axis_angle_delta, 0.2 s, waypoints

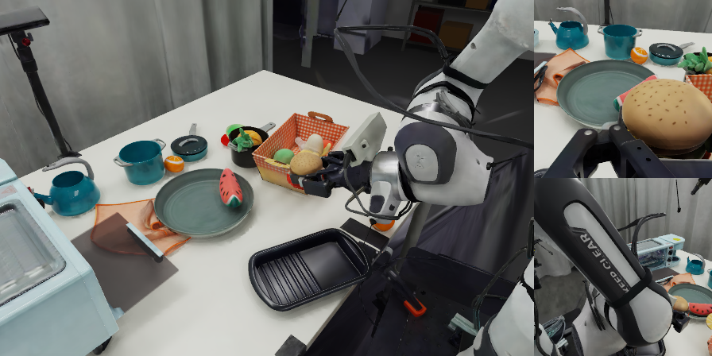R 437 -171 181, 94 -5 -34, -5 -100 2, 62. Camera 182 399 642, 41 -68 -61, -86 -51 0

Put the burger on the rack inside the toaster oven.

position: 3.6 5.7 1.0; rotation: 0.08 0.03 1.00 15.3; gripper: 2.1
